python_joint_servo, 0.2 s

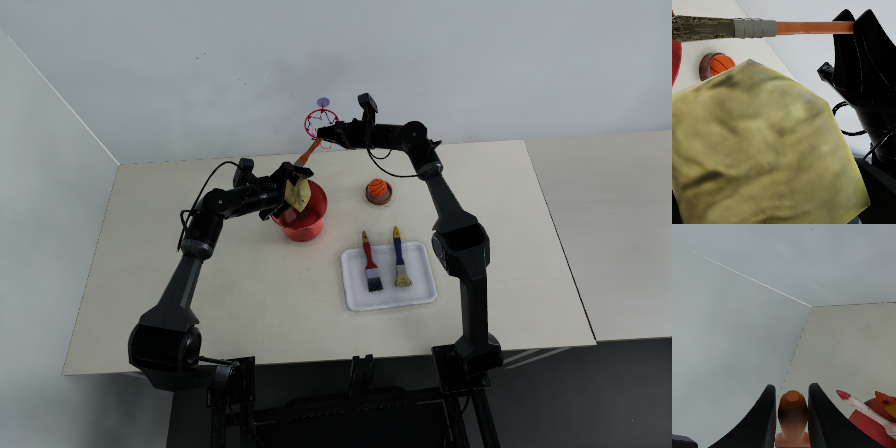R joints 9 129 -126 73 56 -17, 522 22 342, 34 91 -24, 36 -36 -86, 17. L joints -14 83 -76 -51 46 -22, 374 88 334, 51 -69 -51, 24 -46 86, 85. Camera -118 12 1071, 47 -1 -88, -5 -100 -2
right.servo_j([0.159, 2.252, -2.201, 1.270, 0.973, -0.290])
right.gripper.move(0.017)
left.servo_j([-0.240, 1.447, -1.325, -0.892, 0.811, -0.383])
left.gripper.move(0.085)

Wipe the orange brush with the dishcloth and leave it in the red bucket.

right.servo_j([0.159, 2.252, -2.200, 1.271, 0.973, -0.290])
right.gripper.move(0.015)
left.servo_j([-0.209, 1.438, -1.380, -0.795, 0.890, -0.511])
left.gripper.move(0.070)
